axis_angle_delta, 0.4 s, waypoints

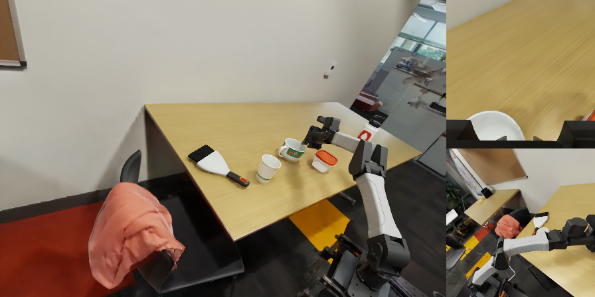R 538 451 102, 64 54 -54, 58 -81 -12, 35. Camera -640 215 645, 71 43 -55, 65 -70 29

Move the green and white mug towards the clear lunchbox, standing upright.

position: -3.1 -1.9 4.0; rotation: -0.34 -0.94 -0.02 4.3; gripper: 3.4
